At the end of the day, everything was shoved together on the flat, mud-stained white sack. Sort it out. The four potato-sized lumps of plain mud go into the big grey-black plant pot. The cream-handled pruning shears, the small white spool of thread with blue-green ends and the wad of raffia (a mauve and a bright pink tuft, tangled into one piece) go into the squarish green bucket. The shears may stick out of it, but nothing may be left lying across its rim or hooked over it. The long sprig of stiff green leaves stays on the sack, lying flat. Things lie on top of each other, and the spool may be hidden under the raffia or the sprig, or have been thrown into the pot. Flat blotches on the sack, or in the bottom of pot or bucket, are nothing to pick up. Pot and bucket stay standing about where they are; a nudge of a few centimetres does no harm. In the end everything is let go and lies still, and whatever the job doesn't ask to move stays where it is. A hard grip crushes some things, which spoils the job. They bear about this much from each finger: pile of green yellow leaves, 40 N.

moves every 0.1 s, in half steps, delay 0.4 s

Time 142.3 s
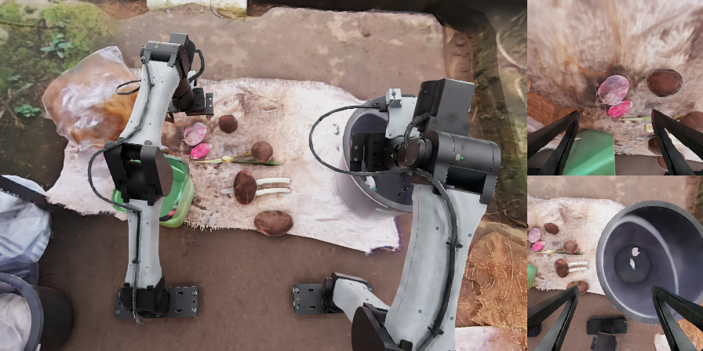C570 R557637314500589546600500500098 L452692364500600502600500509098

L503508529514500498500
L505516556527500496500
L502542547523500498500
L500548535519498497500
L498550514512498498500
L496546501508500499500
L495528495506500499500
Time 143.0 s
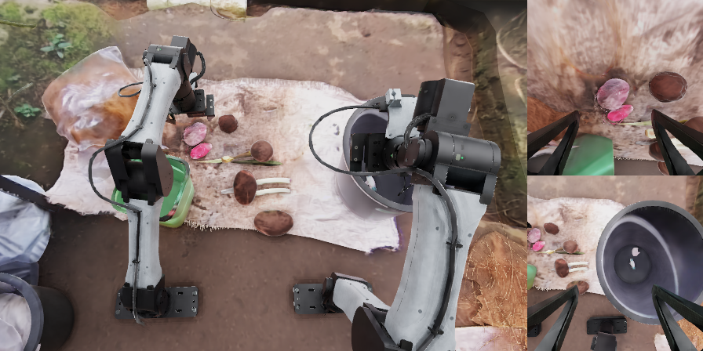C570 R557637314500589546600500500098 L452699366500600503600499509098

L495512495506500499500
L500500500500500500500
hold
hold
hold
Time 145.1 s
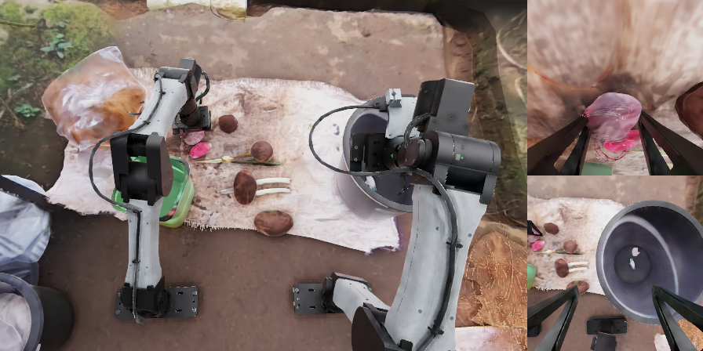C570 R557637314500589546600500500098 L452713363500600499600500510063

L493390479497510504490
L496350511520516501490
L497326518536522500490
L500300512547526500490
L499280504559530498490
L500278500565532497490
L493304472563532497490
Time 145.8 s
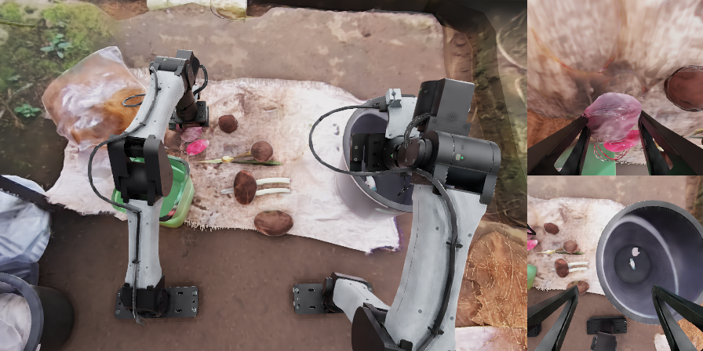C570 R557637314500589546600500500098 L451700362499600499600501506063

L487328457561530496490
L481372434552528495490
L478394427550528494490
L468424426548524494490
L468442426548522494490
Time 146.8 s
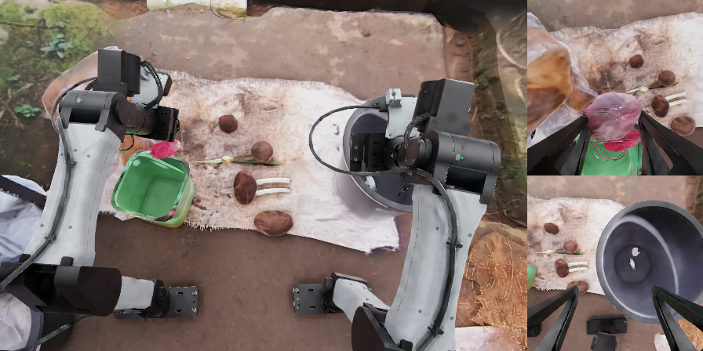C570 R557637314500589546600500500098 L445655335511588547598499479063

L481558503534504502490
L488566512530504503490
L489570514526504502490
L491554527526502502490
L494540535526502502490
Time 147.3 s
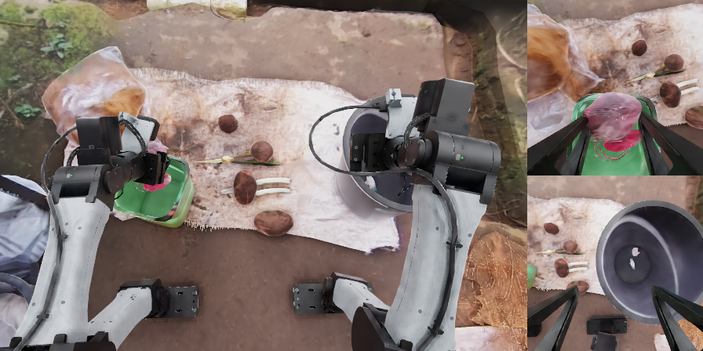C570 R557637314500589546600500500098 L439670321513583554598500478063

L496528546528504501490
L498534546524504502490
L502548527512504500490
L504556511502504498490
L504530511504504499490
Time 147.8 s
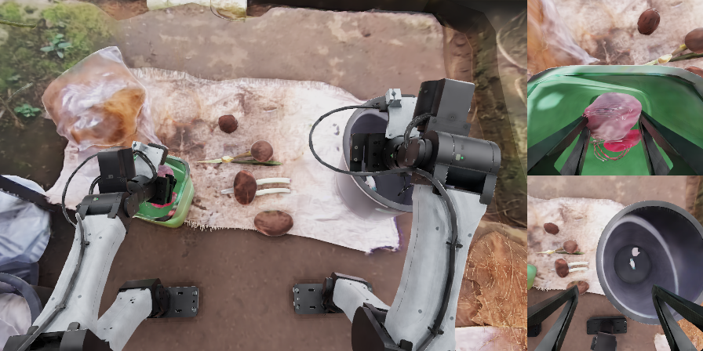C570 R557637314500589546600500500098 L438688318512583555598500478063

L503504517510504500490
L500492514510504502490
L500492512510502502490
L500492512510502502514
L498492512510502502511
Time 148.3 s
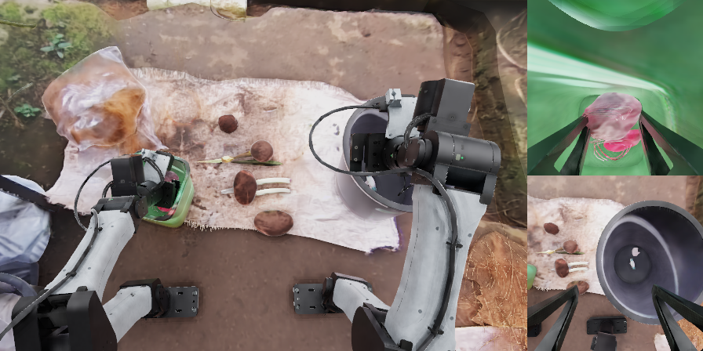C570 R557637314500589546600500500098 L439700319513584552598498478063

L498492510508502501510
L499492508506502501500
L501492506
L501494504
L502494502
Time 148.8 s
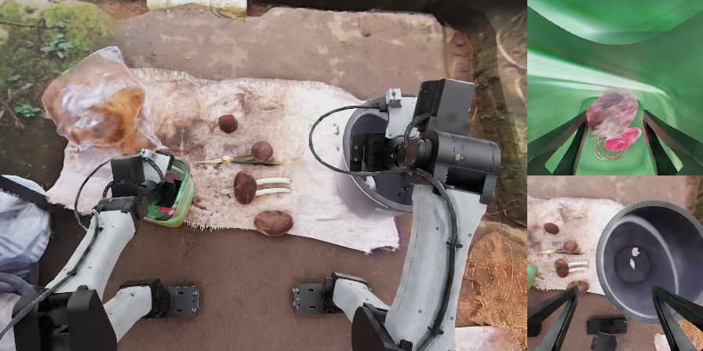C570 R557637314500589546600500500098 L438700320513583554597499478073

L502496502
L500496500
hold
L502496500
hold
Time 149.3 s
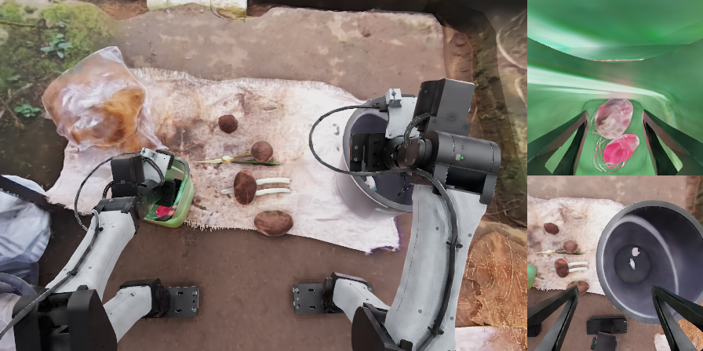C570 R557637314500589546600500500098 L438699320513582555597500477073

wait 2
R531514499486480485460 L503492470484500497500
R563526499475460469460 L506484440468500497500
R599548515465464468462 L507454432466502496500
R617562530462474473483 L506428438468504497500
R603578530462482483490 L503396444478506498500
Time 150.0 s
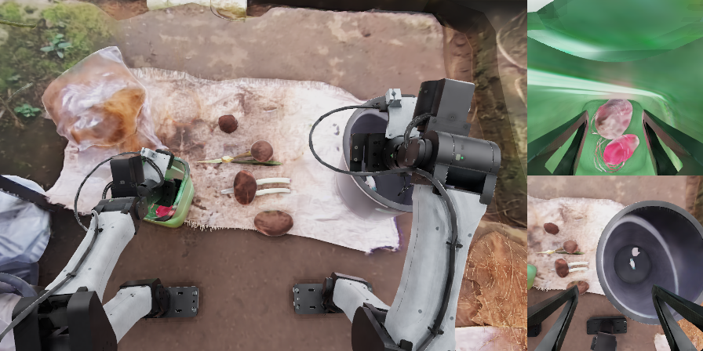C570 R557638314500589546600499502081 L439699320514583555597500477073

R585588527465488490500 L500378443484508499500
R555596522470490497500 L473384422486496500500
R537604520475492502500 L447400404484484499500
R522612526481492507500 L427430380476472500500
R517614533488492510500 L424444372472466497500
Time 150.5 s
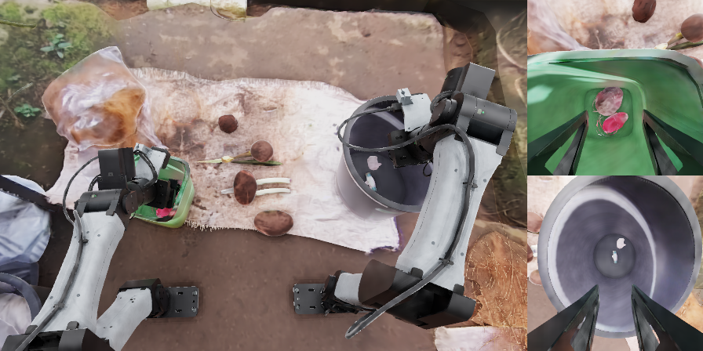C570 R576650319507597525598489515043 L440685314515587547597497475073

R513594543505494509500 L418440383476460498500
R510576548519494507500 L416428398482454497500
R506560548529496507500 L417422427492456501500
R504552547535496508500 L419426450498458502500
R499550530533496508500 L452460470496476497500
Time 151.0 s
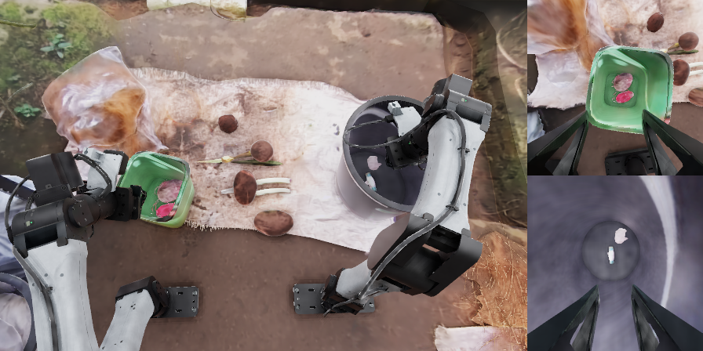C570 R582671324503599510598495521043 L425664299505588547600498493073

R495544517529498507500 L483486483495490495500
R492534501519498507500 L506502491493500493500
R488530490511500508500 L507502493495500493500
R491514492507498507500 L505500495495500495500
R492500497507498505500 L505500497
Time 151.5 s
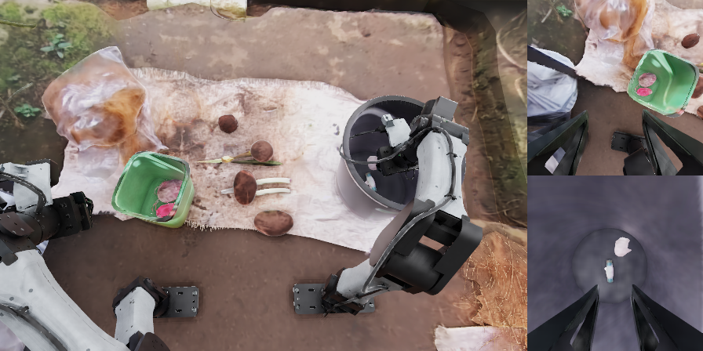C570 R582690327497598520598498521043 L407649289487588546597502523073

R495488503508498503500
R495486503508498503500
R494488501
R494488499
R494490499
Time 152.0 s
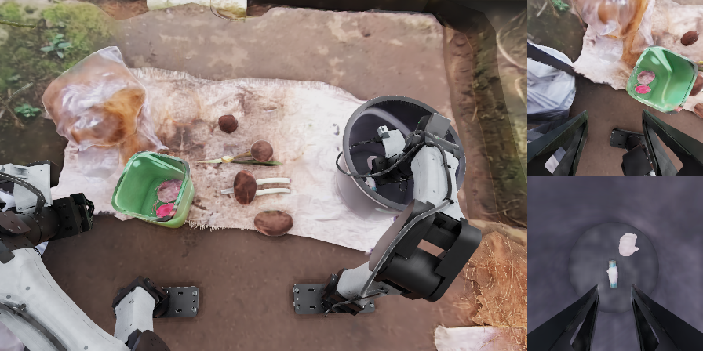C570 R581695325495597523598500520043 L408650288490589544597500523073

R494494497
R495500495
R497502495
R497502495
hold
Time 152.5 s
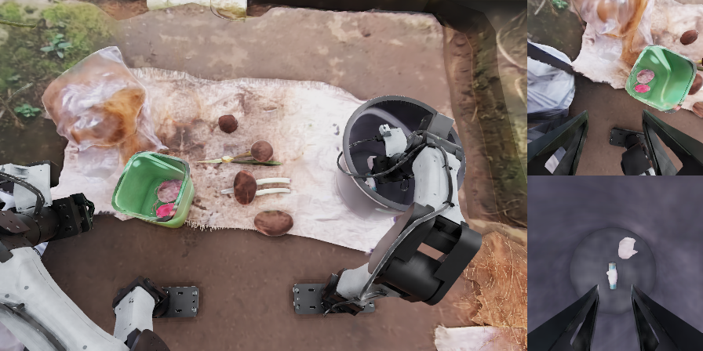C570 R581693326494597526598500521043 L408650288490589544597499523073

hold
hold
hold
hold
R512520522509500493500
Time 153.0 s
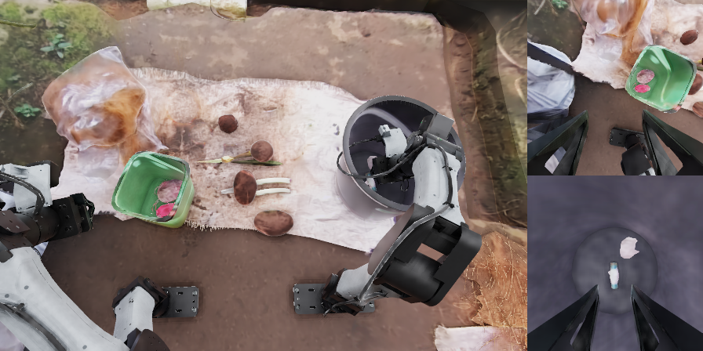C570 R581693326493597525598501521043 L408650288490589544597499523073

R525538543520500487500
R519570530514500490500
R508592514505500497500
R500592498496500501500
R494584487489500504500
R499552496493500503500
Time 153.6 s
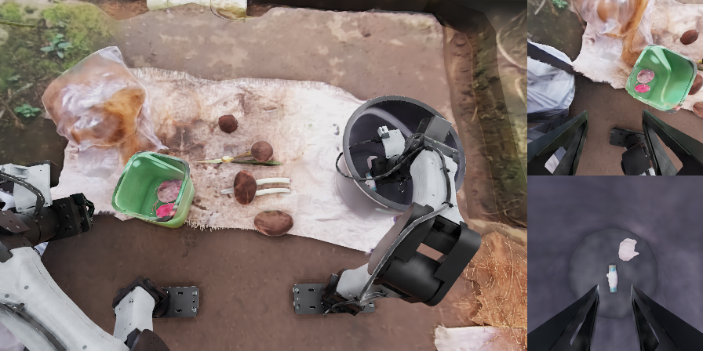C570 R581696327495596528598499521043 L408650287490589544597500523073

R503528505
R507516507
R505514505
R503516505
R504516503
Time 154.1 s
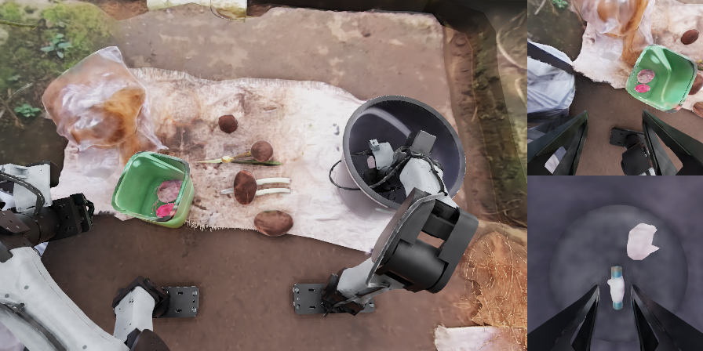C570 R580709324493597525598502521043 L408650287490589544597500523073

R504514503498500500460
R502508500500500500460
R502504500500500498477
R502502500500500498483
R502502500500500498483
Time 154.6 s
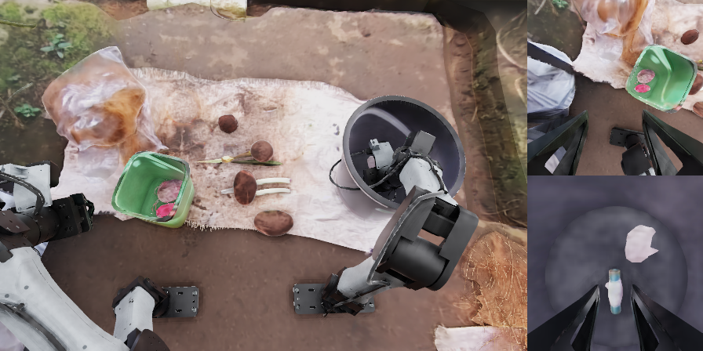C570 R580710325493597525598502521033 L408650287490589544597500523073

R502502500500500498483
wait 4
R488480453475502504490
R474460404452504508490
R475426396442504504490
R478394403441502500490
R491366444456500495490
R491354470469498491490
R489344482486500489490
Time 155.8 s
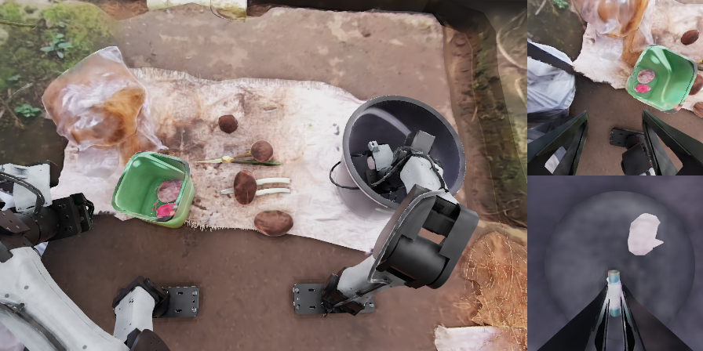C570 R579709318492599511598506520017 L408650288490589544597500523073

R485336483498500489490
R484324475510502490490
R483314471518502489490
R476314476526506490490
R470316483530510491490
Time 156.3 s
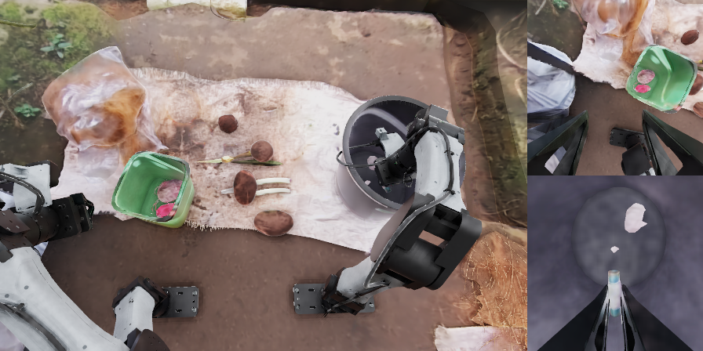C570 R581686318498600500598502521017 L408650288490589544597500523073

R434340493533504497490
R399364499534498502490
R356414488522490512490
R337450480513486518490
R331474481507486521490
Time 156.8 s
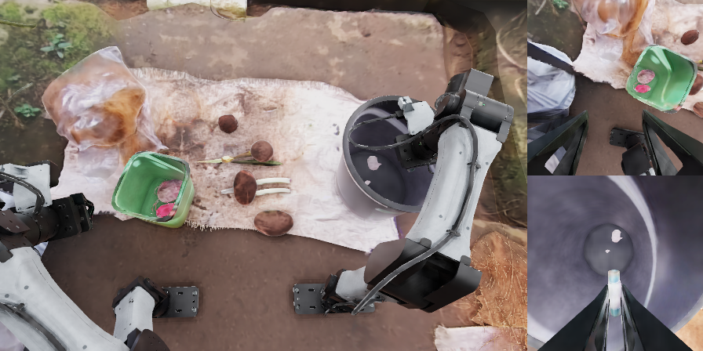C570 R580652321509597522598487517017 L408650288490589544597500523073

R331488490504484523490
R333496492505484521490
R335496492507482519490
R333494492511480518490
R333490494513480516490
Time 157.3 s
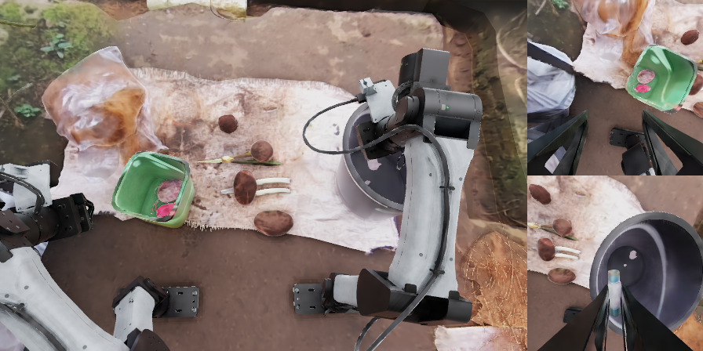C570 R553642322500594533595489530017 L408650288490589544597500523073

R335494494515478517490
R336498497514478515490
R338510497512476512490
R336514497510476512490
R337514495510474512490
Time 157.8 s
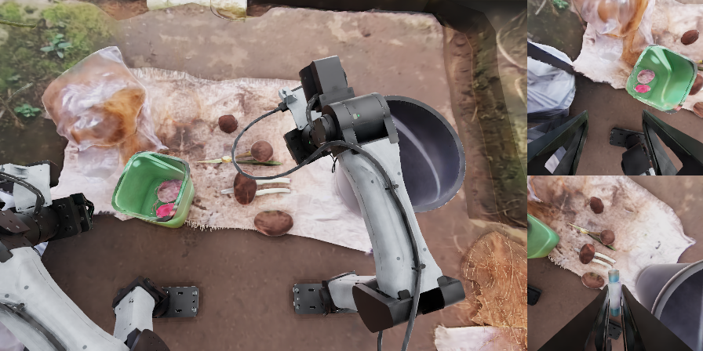C570 R514645320483593533585497552017 L408650288490589544597500523073

R339510493510474512490
R339506493510474512490
R339498495512474512490
R334492496513474516490
R332490498513474518490
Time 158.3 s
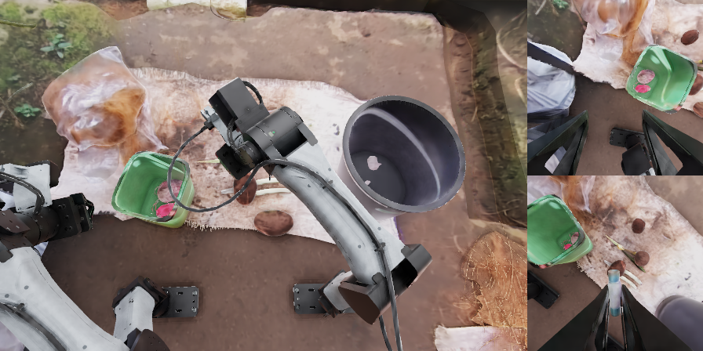C570 R481653317472591529571500571017 L408650288490589544597500523073

R322488506516476525490
R315486513519476530490
R346504512519482530490
R377522510516486527490
R426548504511490518490
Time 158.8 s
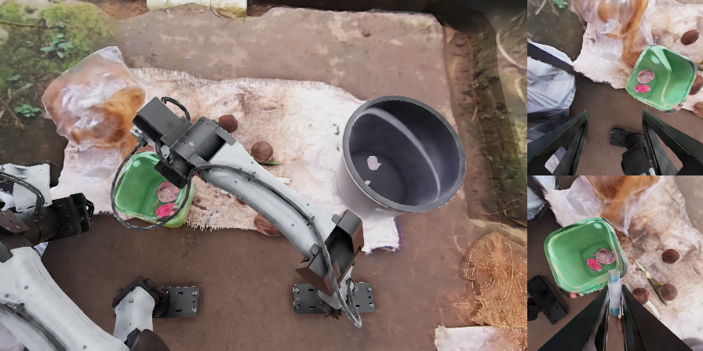C570 R448658316461588526555500583017 L408650288490589544597500523073

R453568502506494511490
R478588496501496504490
R490590490500496502490
R485568491
R481546495503498509490
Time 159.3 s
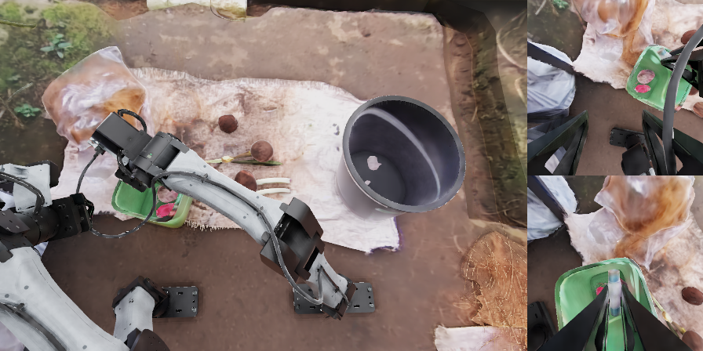C570 R429670317452583528548499588017 L408650288490589544597500523073

R472526499506498511490
R474530500504498511490
R487548492500498502490
R501564484495498495490
R501546484495498495490
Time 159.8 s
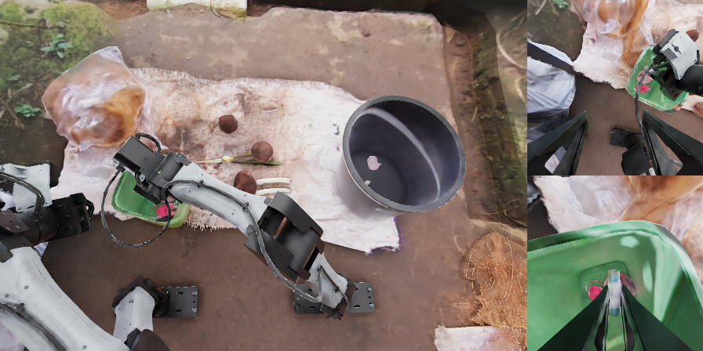C570 R431688316454585526548499588017 L408650288490589544597500523073

R494520487
R489498492
R487492492
R489494492500498502514
R491494492500498502514
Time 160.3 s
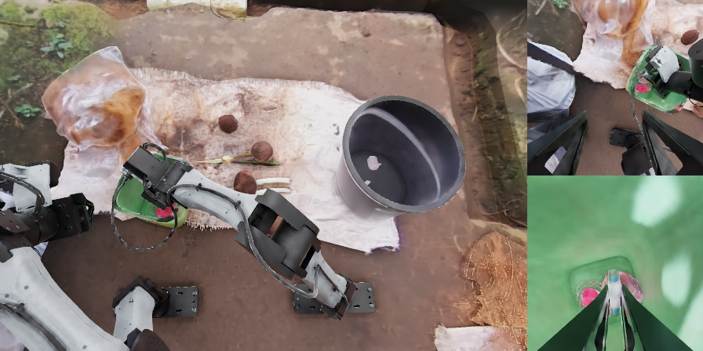C570 R432698315457587524548499588017 L408650288490589544597500523073

R491494492500498502513
R493494495
R494496497
R496496499
R496494501
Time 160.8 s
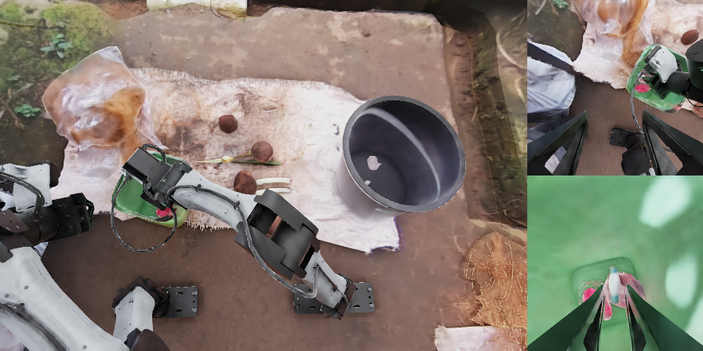C570 R431698315456587524547499588029 L408650288490589544597500523073

R498496502
R498496502
R498496502
R498496502
R498496502
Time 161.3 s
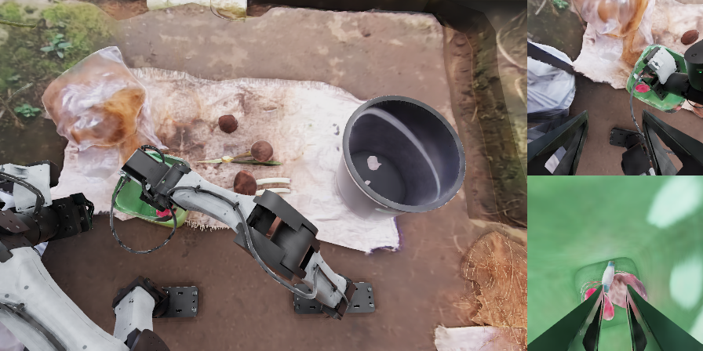C570 R431698314456586524547500589030 L408650288490589544597500523073

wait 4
R524488490492500488500
R544474479484500475500
R548442478484498473500
R548422482486498475500
R550396480491490484500
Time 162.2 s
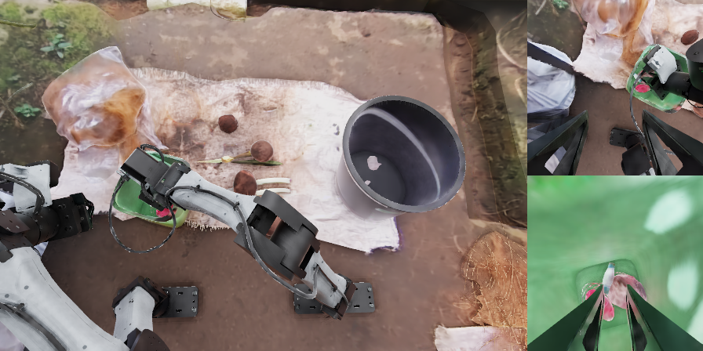C570 R431697314455586524547500589030 L408650288490589544597500523073

R551372476495484491500
R580374471499476494540
R610370472503474496540
R653404469502474490540
R676442465501472484521
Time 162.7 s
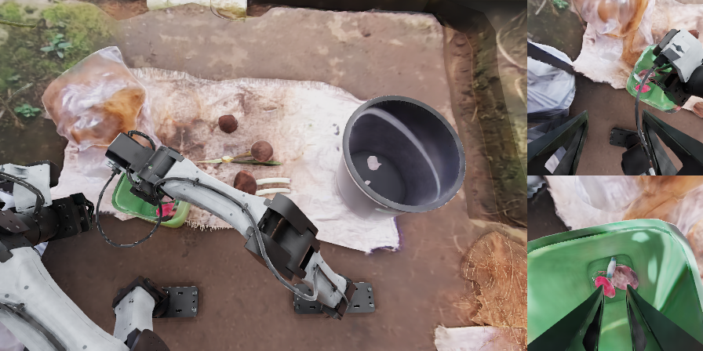C570 R433681311462591517543501590030 L408650288490589544597500523073

R685500462496470473513
R677532463495468469500
R667556470498468465500
R661564471500468465500
R657572474502468466500
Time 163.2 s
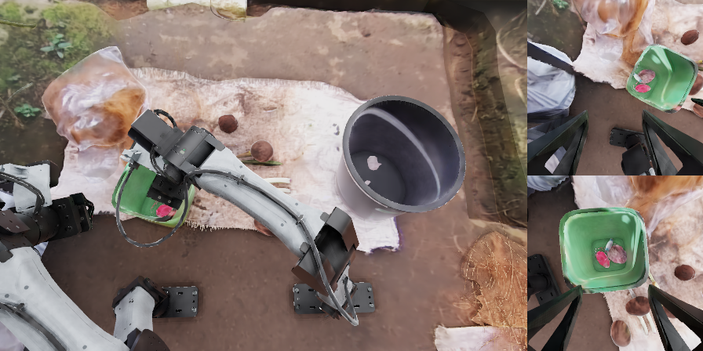C570 R454664308463592514533498595088 L408650288490589544597500523073

R654576479504468464500
R646582476502474466500
R639586471499478467500
R616572465494486473500
R595558463492492478500
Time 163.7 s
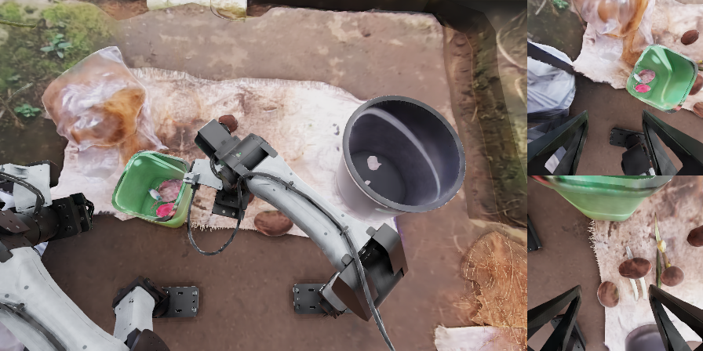C570 R486676303482598505517498598089 L408650288490589544597500523073

R557528477496496487500
R535510486501496494500
R522498492
R520498491
R520500489
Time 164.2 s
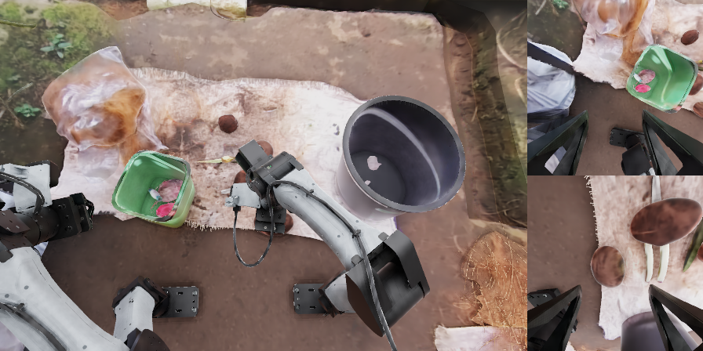C570 R508693297500600498509502600089 L408650288490589544597500523073

R522502488
R518500489
R514498492
R507500493
R507502493
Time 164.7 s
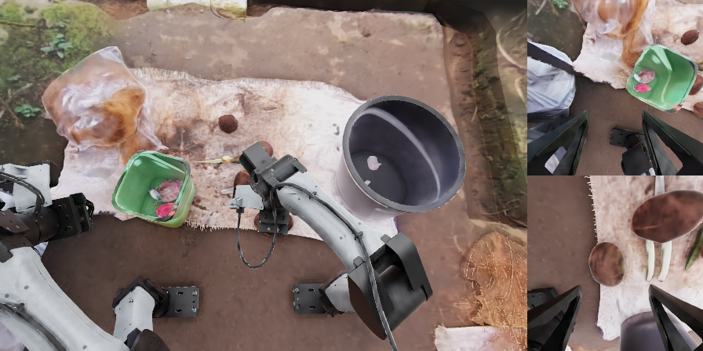C570 R509693297500600500508500600089 L408650288490589544597500523073

R505502495
R503500496
hold
hold
hold
